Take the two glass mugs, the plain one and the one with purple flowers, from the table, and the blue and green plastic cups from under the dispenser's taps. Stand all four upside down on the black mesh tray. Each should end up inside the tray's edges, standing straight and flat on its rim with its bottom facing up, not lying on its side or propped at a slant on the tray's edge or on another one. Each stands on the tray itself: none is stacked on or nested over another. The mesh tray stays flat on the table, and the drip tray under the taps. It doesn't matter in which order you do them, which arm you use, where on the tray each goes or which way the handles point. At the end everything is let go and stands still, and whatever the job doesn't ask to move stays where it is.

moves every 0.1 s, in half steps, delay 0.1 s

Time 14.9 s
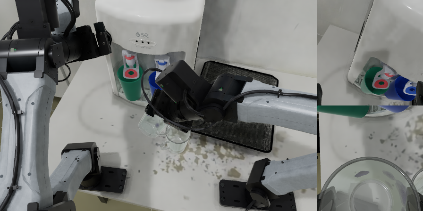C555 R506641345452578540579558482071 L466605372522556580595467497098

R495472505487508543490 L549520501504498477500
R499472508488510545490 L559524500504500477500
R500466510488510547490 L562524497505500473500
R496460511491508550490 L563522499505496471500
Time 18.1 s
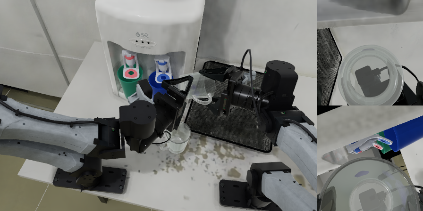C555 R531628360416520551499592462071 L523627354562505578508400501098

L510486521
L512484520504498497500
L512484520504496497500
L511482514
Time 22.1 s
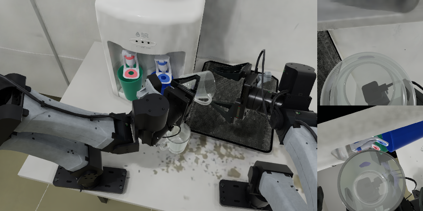C555 R543627356419523554505594468098 L531628359560509579514401501067

R551522477489504496500 L569518500493500542490
R557538488481512497500 L570524496494502546490
R558548496478514500500 L564530493494502548490
R557550498480516500500 L552536495494502548490
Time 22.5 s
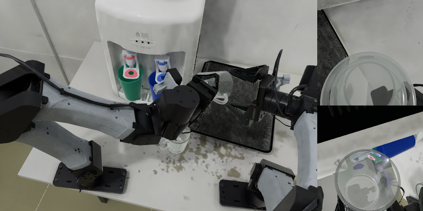C555 R553631357426529560505592462098 L542628359559520578528404503067

R533532494486508501500 L530532495497500537490
R535534492486510499500 L528532495498500537490
R543538492483514497500 L532534496499500539490
R560550493477520498500 L546532498498500543490
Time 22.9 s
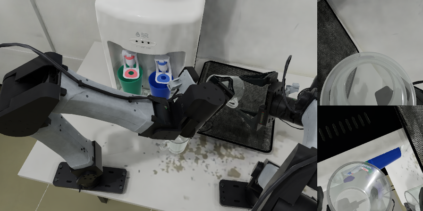C555 R562637358431534564503589455098 L549631359556531577543410505067

R567554486471520499500 L548532497498500545490
R565552476470518501500 L544536498499500549490
R560546471470514503500 L536540500499500549490
R558540463469512510500 L531544503499500549490
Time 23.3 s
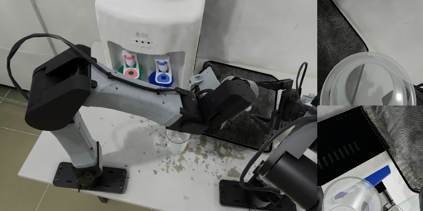C555 R576645358442544569497583445098 L560634360551541575558418505067

R557532457468510516500 L527548505499502551490
R557524455469508520500 L525550506499502551490
R550520450472506527500 L524552510497502551490
R545518447475504533500 L519556513495502552490
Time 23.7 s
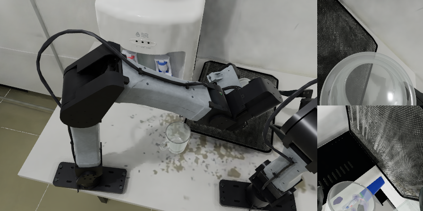C555 R590650354447550568489576436098 L569639361544551574571430505067

R543514444478504536500 L517556515493502552490
R538514442483502542500 L512560520492502556490
R534510441488502545500 L505562528492500558490
R521508447490502545500 L494560525492500556490
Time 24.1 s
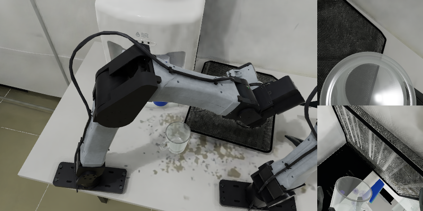C555 R604656347446549568477569431098 L577644364536560572583444506067

R510502454494502544500 L486558525493502560490
R501496461495502541500 L482554522491502561490
R496492468497502541500 L479546518492502556490
R484484477498502535500 L472538513493504560490
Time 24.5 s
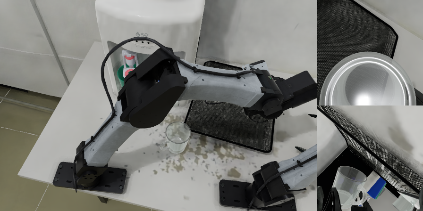C555 R611660341444545569468565431098 L582649369525568569592460506067

R473478487497498531500 L465532508492506567490
R468474493497498529500 L466524502493508564490
R471474495497498529500 L463520497495508562490
R471474495497500529500 L448530491496506556490
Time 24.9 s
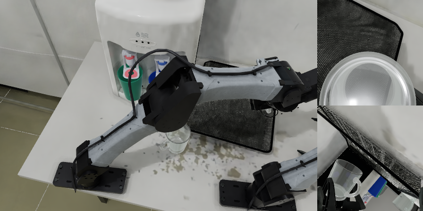C555 R611661340443544569467565432098 L585650370515573567597477503067

R471474495497500529500 L445536489496504547490
R473476495497500527500 L441542488498502543490
R477480496498500523500 L449540489498502537490
R481482497497500519500 L456540492500502533490
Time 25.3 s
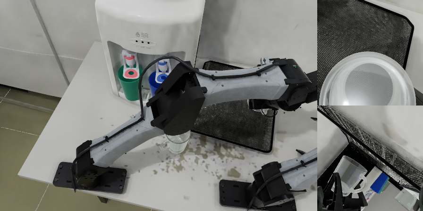C555 R609659340440541569463562431098 L582652370508575565599488502067

R486486499498500513500 L460536493501500528490
R491490497499500508500 L460534495501500528490
R494496499 L463530497501500526490
L463530497501500526490
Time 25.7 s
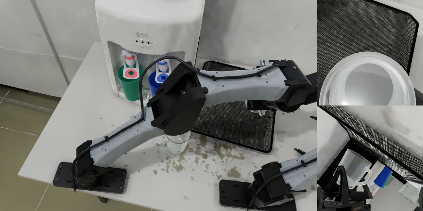C555 R608657340438538569460560431098 L582653370507576565599489501067

L462528495500500524490
L463526497500498524490
L465524496502498522490
L471516499503498518490
